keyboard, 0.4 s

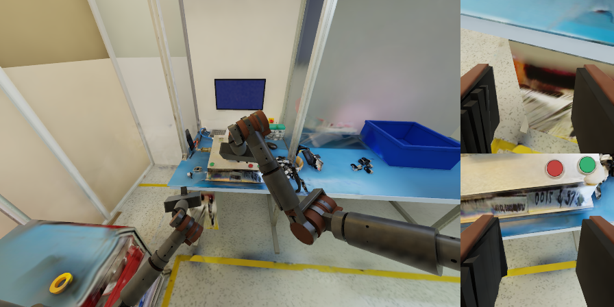R 48 410 550, 14 76 63, 98 0 -22, 31. L -228 609 528, -18 55 82, 98 0 21, 31. Base. Head 0 34. Camera 684, -1 57 82, 100 2 0

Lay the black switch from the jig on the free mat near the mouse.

L> x1 B 18 -8 0.7
